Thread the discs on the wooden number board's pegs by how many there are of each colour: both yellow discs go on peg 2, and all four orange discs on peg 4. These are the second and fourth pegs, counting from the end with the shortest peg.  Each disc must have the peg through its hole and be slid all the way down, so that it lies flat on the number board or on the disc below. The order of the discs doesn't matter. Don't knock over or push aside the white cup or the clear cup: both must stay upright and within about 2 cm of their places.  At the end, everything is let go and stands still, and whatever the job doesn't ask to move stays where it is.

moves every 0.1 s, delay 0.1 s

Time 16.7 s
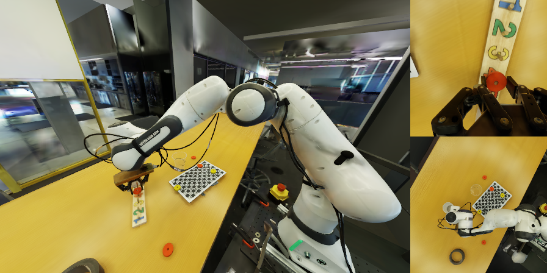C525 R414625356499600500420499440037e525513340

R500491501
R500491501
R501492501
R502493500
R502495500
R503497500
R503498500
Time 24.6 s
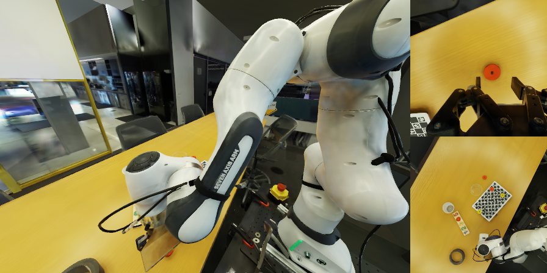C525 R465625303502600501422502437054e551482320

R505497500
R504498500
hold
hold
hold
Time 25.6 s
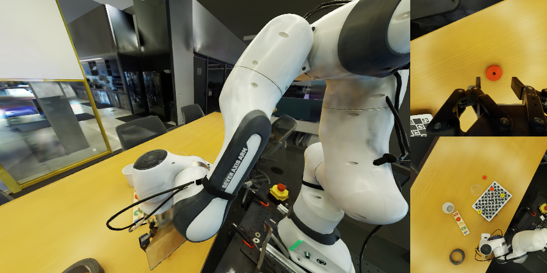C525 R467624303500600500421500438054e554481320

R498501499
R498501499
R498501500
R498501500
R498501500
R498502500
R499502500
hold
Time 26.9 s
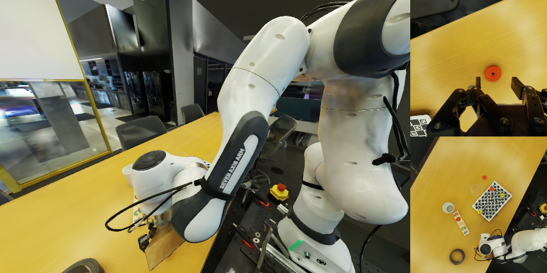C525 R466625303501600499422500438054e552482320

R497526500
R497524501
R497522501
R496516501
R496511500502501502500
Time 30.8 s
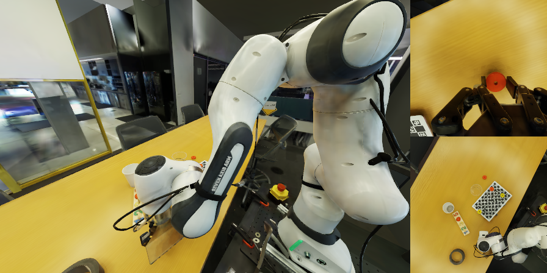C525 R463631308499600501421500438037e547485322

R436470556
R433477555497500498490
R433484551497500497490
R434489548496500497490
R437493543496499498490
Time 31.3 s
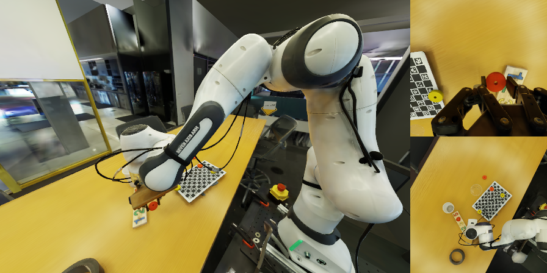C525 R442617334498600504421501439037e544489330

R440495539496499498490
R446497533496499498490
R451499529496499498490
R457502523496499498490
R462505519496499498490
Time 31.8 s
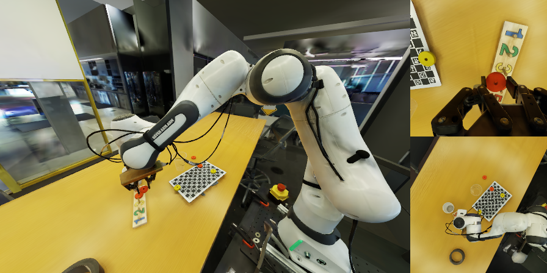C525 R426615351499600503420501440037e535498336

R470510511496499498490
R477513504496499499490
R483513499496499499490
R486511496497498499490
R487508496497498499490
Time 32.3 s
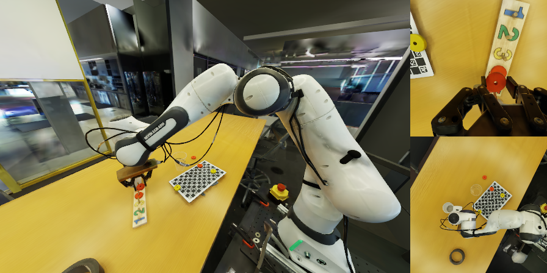C525 R419619356500600502420501440037e529506339

R488505496497498499490
R488504495
R489504495
R490504495
R491504494
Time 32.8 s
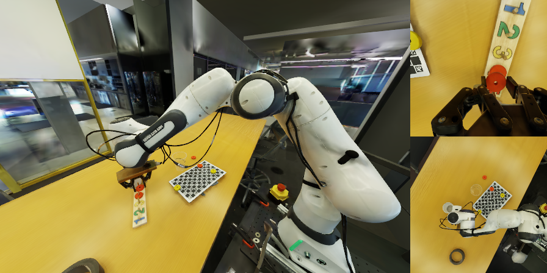C525 R418621356499600502420501440037e528508339

R491504494
R491503494
R491503494
R492503494
R492503494
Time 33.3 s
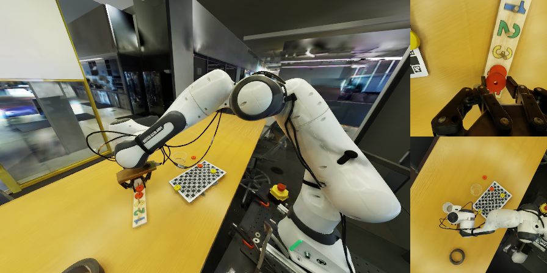C525 R417622357500600501420500440037e527509340

R492503494
R492503494
R492503494
R493503494
R493503494
R494503494
R496503496
R498503497
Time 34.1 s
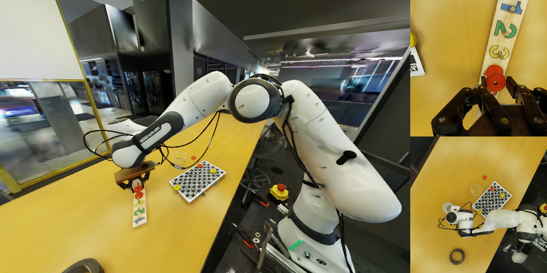C525 R416622355500600500421500439037e526511339

R500503499
R501503499
R501503499
R501503499
R501496499
R501489499
R504487499
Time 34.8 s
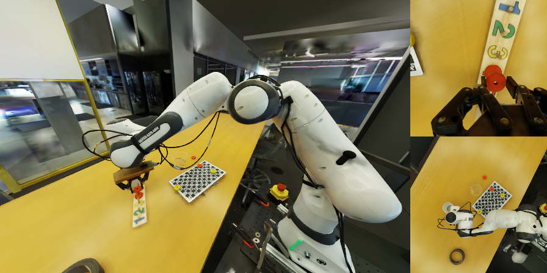C525 R415622355500600500421500438037e526511339

R507485499
R511485499
R514485499
R513486499
R511488500
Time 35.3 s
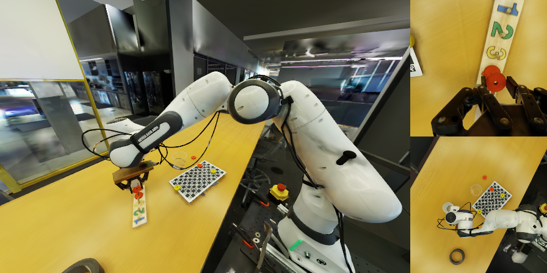C525 R415621354500600499421500439037e526511339

R509490500
R508491501
R506493501
R505494501
R504496502
R503497502
R503498502
R502498502
R501498502
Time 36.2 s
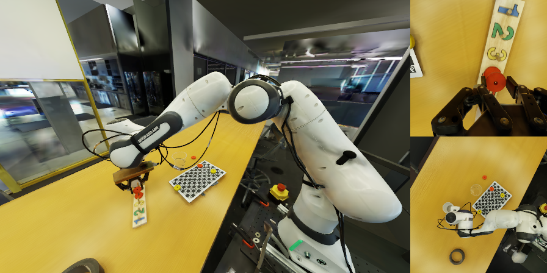C525 R416622354501600499421500439037e526511339

R500499503
R500500503
R500501503
R500502503
R500503503
R500503503
R500503503
R501503502
R501503502
R501503502
R501503502
R501503502
R501503502
R501496502
R501489502
R504487502
R507485502
R510485502
R513485502
R512485502
R511487502
R509488502
R508490503
R506492503
R505493503
R504494503
R503496502
R502497502
R501497502
R501498503
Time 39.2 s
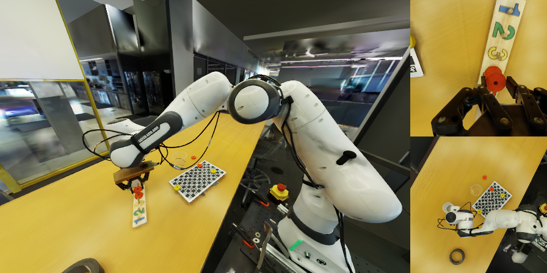C525 R416622355501600499421500439037e526511339

R501499503
R500500503
R500501503
R500502503
R500503503
R500502503
R498497503
R497493503
R497492503
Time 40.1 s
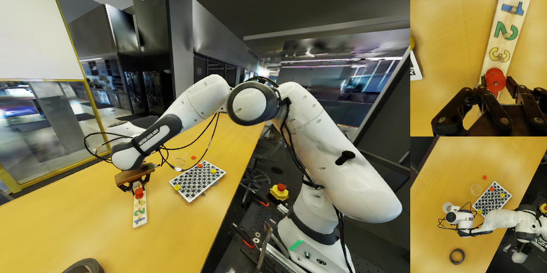C525 R417625355502600498421501439037e525513340

R497491503
R498492502
R499494502
R500495501
R502496501
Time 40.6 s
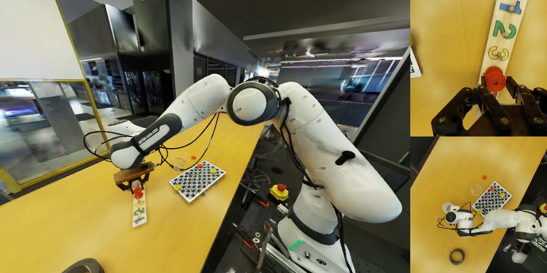C525 R415623355501600499421500439037e525512340

R503498501
R503499500
R504501500
R504501499
R503501500
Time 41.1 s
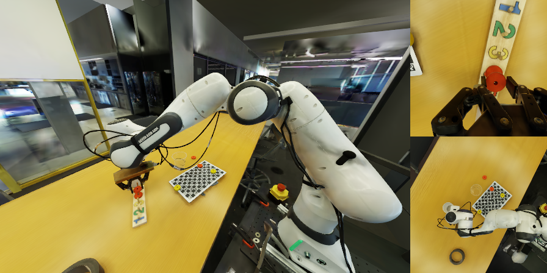C525 R415622355500600499421500439037e525512339

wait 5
R498504500
R496507500
R495509500
R495512500
R495516499
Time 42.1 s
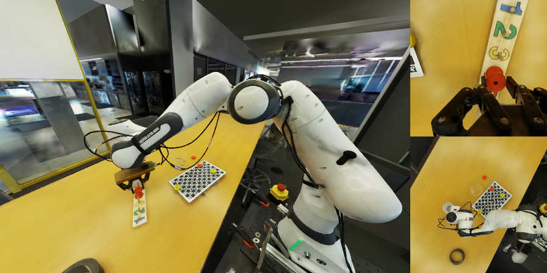C525 R416623355501600499421500439037e526511339

R495516499
R495517499
R495517499
R494516499
R494515499
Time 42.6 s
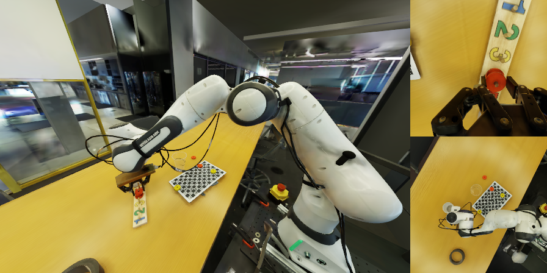C525 R416626355501600499421500438037e525513339

R494512500
R494509500
R494507500
R494507500
R494506500501501500517
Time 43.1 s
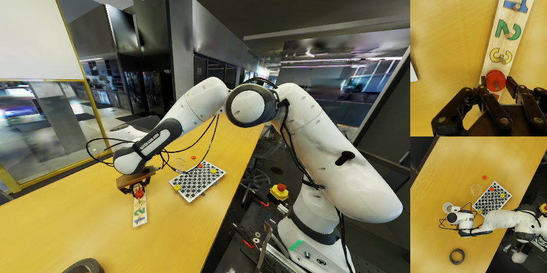C525 R416628355501600499422500438037e524514339

R494504501500501500517
R494502501500502501517
R496500501500501500511
R498499501
hold
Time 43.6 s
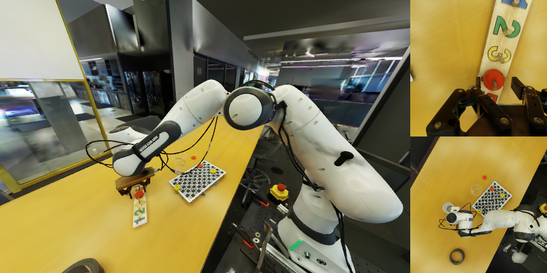C525 R415630355500600500421500439054e523515339

hold
R503500499
R503500499
R503500499
R503500500
R503499500
R502499500
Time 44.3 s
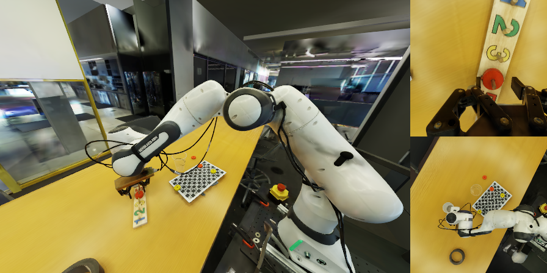C525 R414630355500600500421500439054e523516339

hold
hold
hold
R500488500
R500477500
R509459506
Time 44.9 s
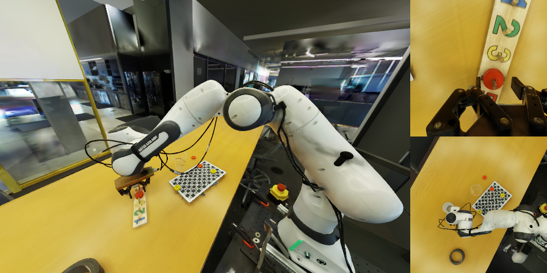C525 R414629355501600500421501439054e524515339

R518444512
R538442525
R556446536
R573459544
R582469546497498500500
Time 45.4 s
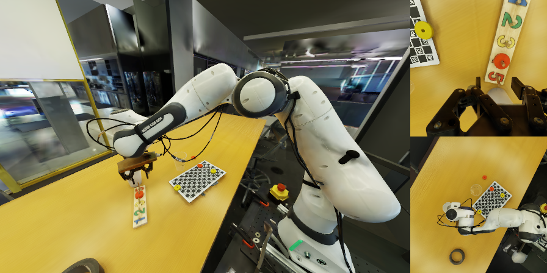C525 R420612364501600503420502440054e530505340

R585477545497498501500
R583482542497498502500
R580485541497498503500
R579486541498497503500
R577489542498497504500
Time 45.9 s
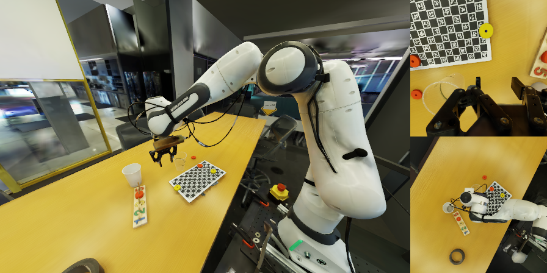C525 R447604386504600501420503440054e547491343

R576491543499497504500
R574497543499498504500
R573503543500498504500
R565514538500498505500
R558524534500498505500
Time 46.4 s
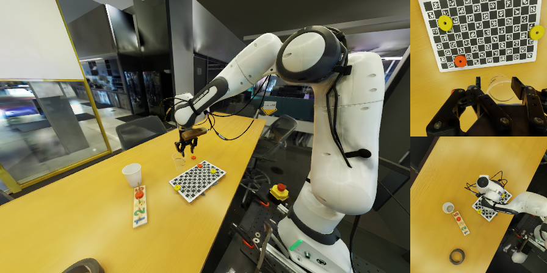C525 R474602406504600500421503439054e559484344

R544533523499498505500
R532539516499498504500
R518539507500498504500
R508539503500498504500
R502532501500498504500
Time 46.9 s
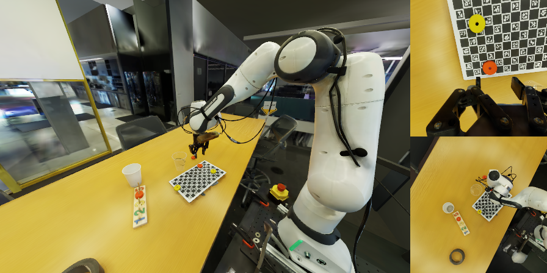C525 R489613415504600499420503439054e562484347

R501525501500498504500
R500515502501498504500
R501508502501498504500
R501503502501498503500
R501502502501498503500
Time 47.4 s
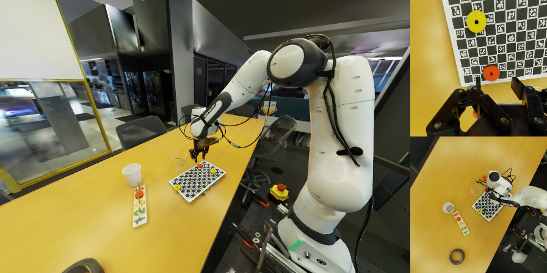C525 R490621415503600499421501439054e560487351

R501501502501498503500
R501501502501498503500
R502502501501498503500
R502501499
R501500497
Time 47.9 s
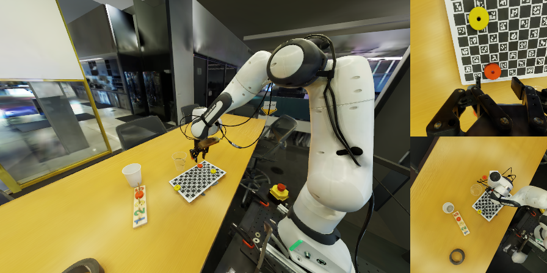C525 R490621416501600500422501438054e560487351

R500498496
R498497496
R498496497
R499497498
R501498499
